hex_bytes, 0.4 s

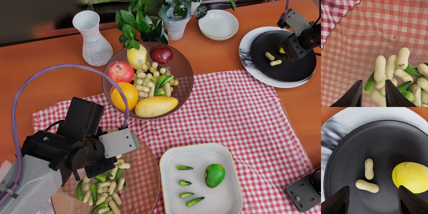R 393 614 493, -21 89 40, 79 -9 61, 53. L -133 614 159, 18 95 24, 37 16 -91, 24. Camera 698, 0 91 42, 100 0 0

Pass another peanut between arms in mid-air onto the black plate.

8008008008008008006A67F980280280D7F6806BEA
